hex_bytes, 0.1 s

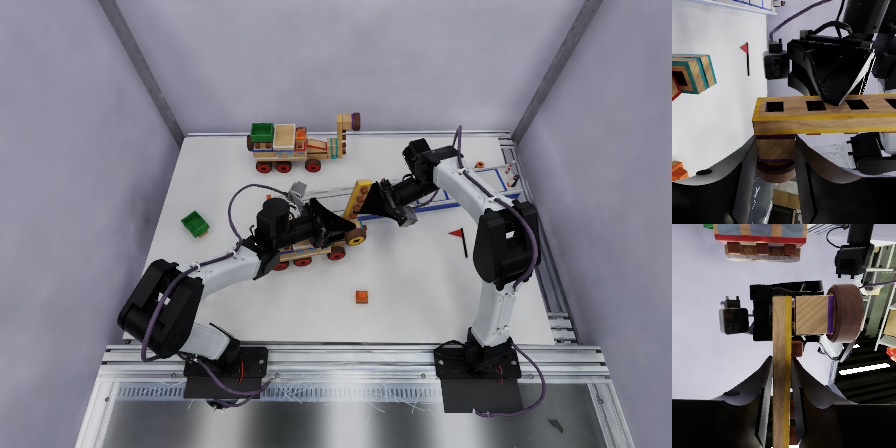R 39 734 483, -87 43 -24, 27 1 -96, 15. L 12 772 450, 86 23 46, 24 -97 3, 31. Camera 960, -2 86 51, 100 2 0

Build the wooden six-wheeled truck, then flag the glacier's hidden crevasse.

800800800800800800FFF8008008007FB7E07E8FFF
